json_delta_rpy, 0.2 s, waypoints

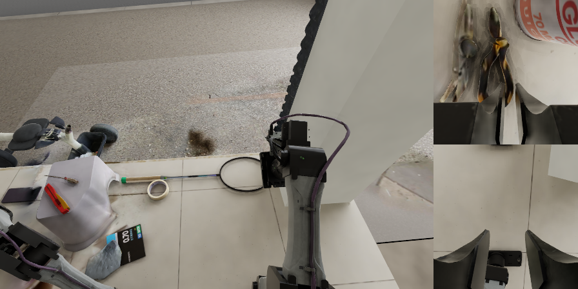R 276 -252 301, 47 1 -88, 0 -100 -1, 42. L 251 719 20, -28 50 -82, 48 81 33, 12. Camera -42 -57 886, 64 -4 -77, -7 -100 0

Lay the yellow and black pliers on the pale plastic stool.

{"right": {"position": {"x": 0.1, "y": 0.1, "z": -0.1}, "rotation": {"roll": 0.1, "pitch": -0.1, "yaw": 0.0}, "grip": 0.49}, "left": {"position": {"x": -5.9, "y": -7.2, "z": 43.3}, "rotation": {"roll": 2.2, "pitch": -0.6, "yaw": -0.5}, "grip": 0.00}}
